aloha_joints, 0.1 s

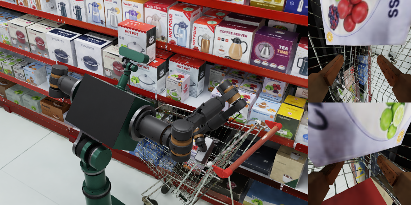R joints 40 87 -54 -98 30 49 44, 592 -289 -142, 55 10 -83, 83 3 55, 50. L joints -21 123 30 -54 -51 65 -20, 575 -140 -123, 53 -11 -84, -85 -6 -53, 51. Base. Head 0 30. Camera -733 -980 1237, 64 53 -56, 64 -77 0
[-0.364, 2.148, 0.519, -0.949, -0.891, 1.129, -0.342, 0.71, 0.696, 1.517, -0.947, -1.717, 0.531, 0.848, 0.767, 0.69, 0.000, 0.000, 0.000, 0.000, 0.521]

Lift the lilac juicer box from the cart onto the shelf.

[-0.353, 2.151, 0.529, -0.924, -0.892, 1.113, -0.332, 0.69, 0.686, 1.520, -0.948, -1.699, 0.528, 0.841, 0.764, 0.70, 0.000, 0.000, 0.000, 0.000, 0.521]
